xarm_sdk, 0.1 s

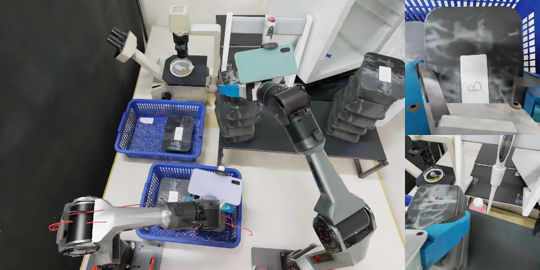R 453 -81 353, 79 21 -58, 26 -96 1, 108. L 166 1 84, 42 -7 -90, -5 -100 5, 123. Camera -81 7 915, 53 3 -85, 6 -100 0
right.set_servo_cartesian([453.4, -80.7, 352.7, 179.1, -54.5, 16.1])
right.set_gripper_position(723)
left.set_servo_cartesian([165.9, 0.9, 84.2, 176.7, -25.1, -1.5])
left.set_gripper_position(820)

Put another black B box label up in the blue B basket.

right.set_servo_cartesian([453.6, -80.5, 353.1, 179.1, -54.5, 16.1])
right.set_gripper_position(526)
left.set_servo_cartesian([166.3, 0.9, 84.3, 176.7, -25.2, -1.5])
left.set_gripper_position(850)
